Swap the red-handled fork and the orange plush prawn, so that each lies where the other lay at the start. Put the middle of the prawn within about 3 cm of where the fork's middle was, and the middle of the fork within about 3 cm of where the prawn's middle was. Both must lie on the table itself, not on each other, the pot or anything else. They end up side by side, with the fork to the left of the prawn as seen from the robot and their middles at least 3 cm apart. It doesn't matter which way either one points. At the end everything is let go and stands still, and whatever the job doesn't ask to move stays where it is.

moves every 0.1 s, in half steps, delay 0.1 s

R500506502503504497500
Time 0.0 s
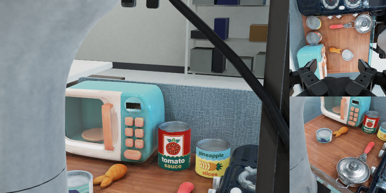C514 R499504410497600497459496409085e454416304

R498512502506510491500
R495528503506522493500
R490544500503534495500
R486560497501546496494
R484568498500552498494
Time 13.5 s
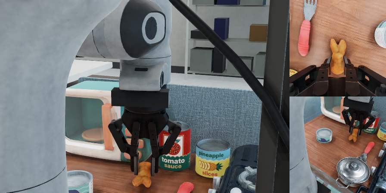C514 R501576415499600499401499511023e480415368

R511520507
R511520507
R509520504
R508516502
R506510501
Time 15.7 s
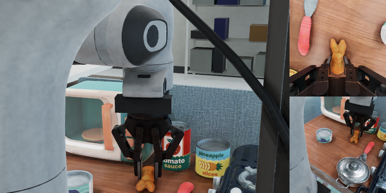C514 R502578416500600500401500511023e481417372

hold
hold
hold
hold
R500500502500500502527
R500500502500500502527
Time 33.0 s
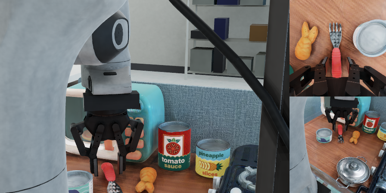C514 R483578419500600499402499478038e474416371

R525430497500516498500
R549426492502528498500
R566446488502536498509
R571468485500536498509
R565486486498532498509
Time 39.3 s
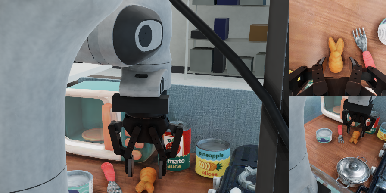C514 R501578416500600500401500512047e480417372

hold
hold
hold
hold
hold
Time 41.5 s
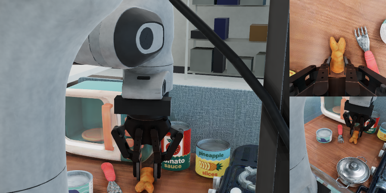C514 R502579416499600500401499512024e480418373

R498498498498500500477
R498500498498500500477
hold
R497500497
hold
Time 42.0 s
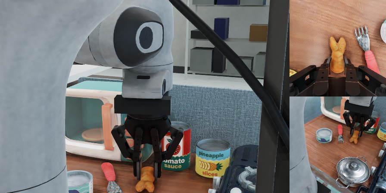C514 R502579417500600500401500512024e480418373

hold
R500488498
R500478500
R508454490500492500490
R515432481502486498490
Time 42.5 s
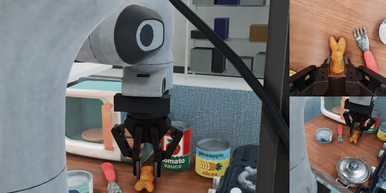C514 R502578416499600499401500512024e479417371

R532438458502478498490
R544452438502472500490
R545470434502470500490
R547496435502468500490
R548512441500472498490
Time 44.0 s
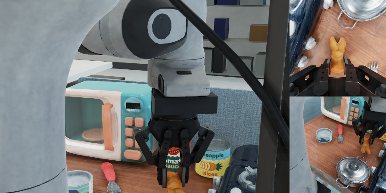C514 R512574399499600500401499486024e481413361

R519532506
R519526508
R518524510
R518520510
R516520510
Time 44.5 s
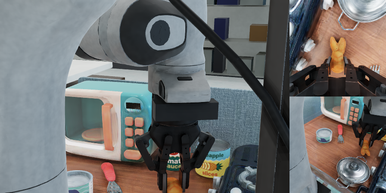C514 R513576399499600500401499486024e483414363

R515520507
R510518502
R504514499
R500506498
hold
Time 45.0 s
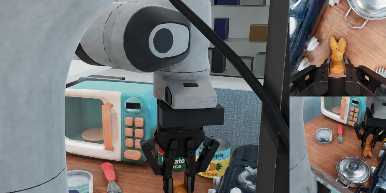C514 R515579400500600499401500484024e486416367

R498494500
R498492500
R498492500
R498492500
R498492500
R498492500
R498492500
R496492499
R497494497
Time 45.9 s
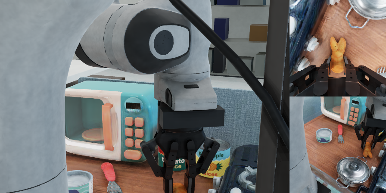C514 R515579400500600499401500484024e486417368

R495496497
R495498495
R495500495
R497500497
hold
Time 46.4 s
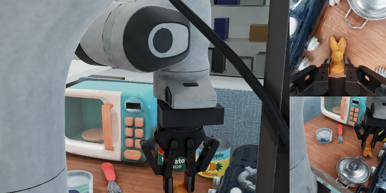C514 R515578400500600500401500484024e486416367

hold
hold
R498502502500500500527
R500500502500500500527
R500500502500500500527
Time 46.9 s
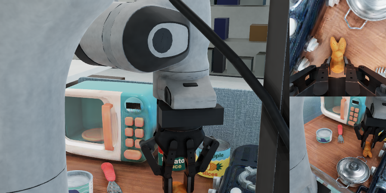C514 R515578400500600500401500484027e486416367

R500500502500500500519
R500500502500500500506
hold
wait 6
R500486500
R500472500
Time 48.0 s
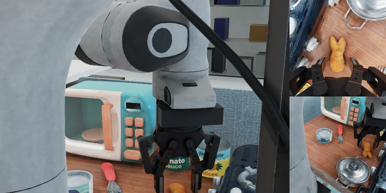C514 R515578400500600500401500484050e485415365

R502432502500500500506
R501396504500500500506
R499368506502502498532
R496350507504502499527
R495372505506502499528
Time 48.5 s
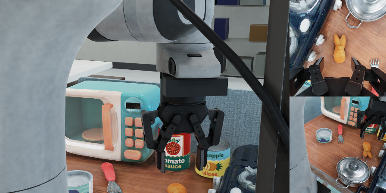C514 R516566402499600497401499484063e479411351

R498402500505500497516
R504448491
R510484484
R513504480497502495500
R515512481495502495500
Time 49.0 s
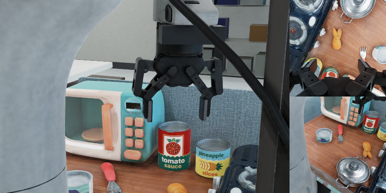C514 R514549404498600501401498484085e472409328

R516510483495502495500
R518510485495502495500
R515508487497500495500
R512508492
R507506497
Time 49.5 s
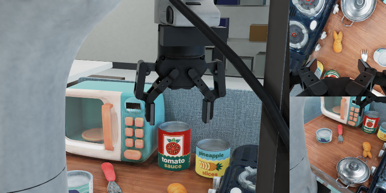C514 R515550402499600500401499484085e472409328

R503506503
R501504504
R501504504
R501502504
hold
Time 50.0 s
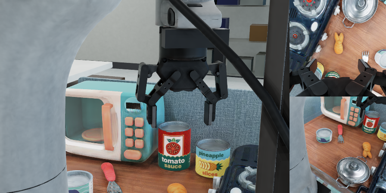C514 R515551402500600499401499484085e472409328

hold
hold
hold
hold
hold
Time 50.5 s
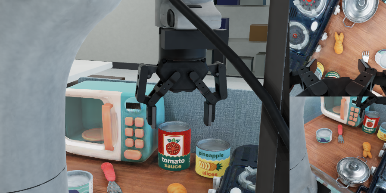C514 R515551402500600499401500484085e472409329

hold
hold
hold
hold
hold
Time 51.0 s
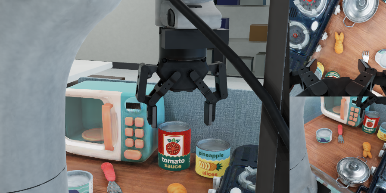C514 R516551402500600500401500484085e472409329

hold
hold
hold
hold
hold
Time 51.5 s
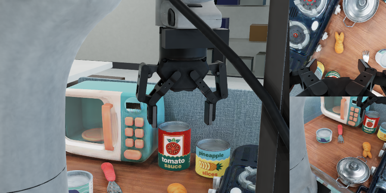C514 R516551402500600500401500484085e472409329

done
